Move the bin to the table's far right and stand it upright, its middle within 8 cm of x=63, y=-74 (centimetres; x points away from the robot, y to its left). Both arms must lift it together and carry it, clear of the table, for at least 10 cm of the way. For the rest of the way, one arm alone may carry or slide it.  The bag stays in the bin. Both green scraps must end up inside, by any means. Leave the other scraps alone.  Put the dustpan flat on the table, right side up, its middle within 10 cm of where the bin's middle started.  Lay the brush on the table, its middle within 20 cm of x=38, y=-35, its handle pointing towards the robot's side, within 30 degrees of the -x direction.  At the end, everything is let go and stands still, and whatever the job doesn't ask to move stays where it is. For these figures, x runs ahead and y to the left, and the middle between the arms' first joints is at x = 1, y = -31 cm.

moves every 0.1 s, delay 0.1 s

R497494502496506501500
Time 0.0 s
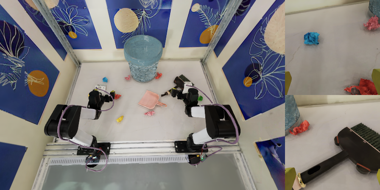C560 R567693375488541590599511509096 L430694373508539592599507488097

R494489503492513503500
R494481506489519503500
R497471510490523504500
R503474508488526504500
R505484503485528503500
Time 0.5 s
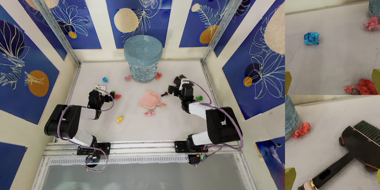C560 R562689377496550587599514496096 L430694373508539592599507488097

R505492499484528503500
R505497498483528503500
R505507497482528502500
R505513496481528501500
R503516495482528501500
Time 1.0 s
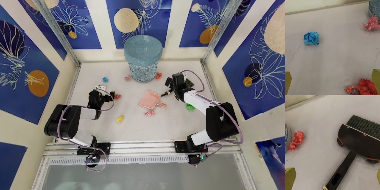C560 R558684381514564575593517468096 L430694373508539592599507488097

R503517495483528501500
R505518494484528501493
R506518493484527500493
R510517493485526499480
R511514492486523499484
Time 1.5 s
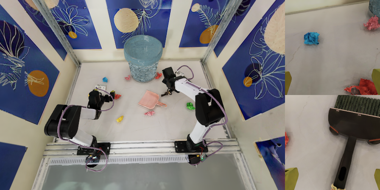C560 R555691383528579555579513440086 L430694373508539592599507488097

R512511490488520498491
R514509490489517497477
R514507491490514497477
R514507492490513497488
R515507492490512497500
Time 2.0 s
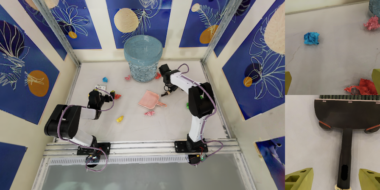C560 R555696384534585540566508425052 L430694373508539592599507488097

R515506493491511497500
R513505491492508497500
R510503491494506497500
R508501491495504498500
R507500493495503498500
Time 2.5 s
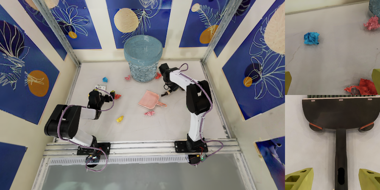C560 R557698384537587533560504420052 L430694373508539592599507488097

R507500494495503497500
R507499494496503497500
R507500494496503497500
R508500494496502497500
R508500494496502497500
